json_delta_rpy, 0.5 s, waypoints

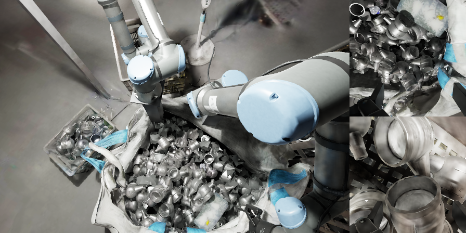R -411 -369 422, -12 -24 -96, -57 -78 26, 87. L 542 309 728, 1 -43 -90, 100 1 0, 88. Camera 368 6 1542, -28 -5 -96, -16 99 0

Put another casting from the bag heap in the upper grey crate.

{"right": {"position": {"x": 8.3, "y": 11.5, "z": 40.0}, "rotation": {"roll": -0.1, "pitch": 0.1, "yaw": 0.1}}, "left": {"position": {"x": -0.8, "y": -0.3, "z": 0.5}, "rotation": {"roll": -0.2, "pitch": -0.9, "yaw": 0.1}}}
